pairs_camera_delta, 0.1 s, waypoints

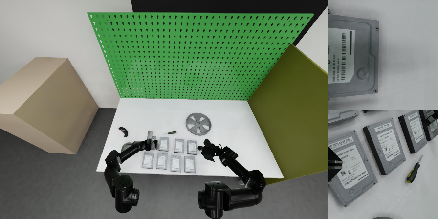R 331 368 1241, -60 10 79, 56 -65 51, 0. L -138 353 1368, 2 23 97, 100 4 -3, 99. Camera 1299, 0 -62 -79

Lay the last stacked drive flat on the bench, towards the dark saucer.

R: position x=+0 y=+0 z=+0 rotation rx=+0.1 ry=+0.1 rz=+0.2 | L: position x=+2 y=+3 z=+1 rotation rx=-0.4 ry=+0.2 rz=+0.3 grip=+9
